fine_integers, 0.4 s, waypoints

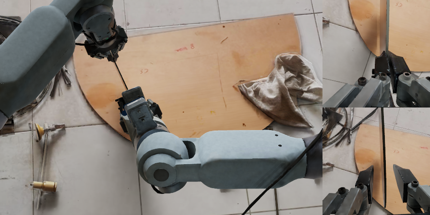R 482 114 299, 63 20 -75, 37 -93 6, 29. L 579 153 334, 3 -6 -100, 37 -93 7, 3. Camera 134 63 1331, 31 -2 -95, -5 -100 0
48239,11376,29902,-28126,-5749,-10789,2894,57869,15279,33407,30182,5829,237,305

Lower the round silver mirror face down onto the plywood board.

49006,11594,28938,-28158,-5778,-10804,2460,57886,15303,33416,30185,5834,246,0
